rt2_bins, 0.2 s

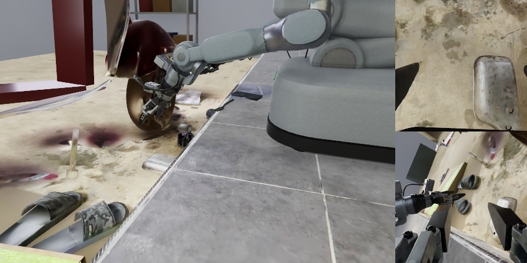R 367 -124 352, 48 83 -29, 33 -48 -81, 41. L 465 228 215, 55 -2 -83, -15 -99 -8, 101. Camera 1 1078 578, 28 -88 -39, -95 -31 1

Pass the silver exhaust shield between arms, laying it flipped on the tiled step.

0 124 144 125 146 133 133 153 123 118 114 129 136 130 0
